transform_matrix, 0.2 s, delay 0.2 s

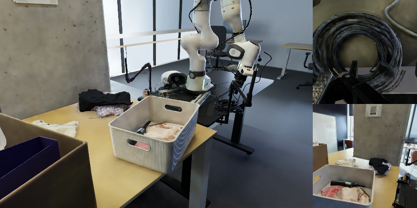R -13 286 73, 5 -22 -97, -100 -1 -4, 79. Camera 1241 858 565, -64 -66 -40, -72 70 0
matrix: 0.004 -0.999 0.045 -0.013 -0.974 -0.014 -0.225 0.286 0.225 -0.043 -0.973 0.073; gripper: 0.079

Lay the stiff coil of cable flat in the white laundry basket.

matrix: -0.001 -1.000 0.001 -0.023 -0.970 0.000 -0.243 0.275 0.243 -0.001 -0.970 0.022
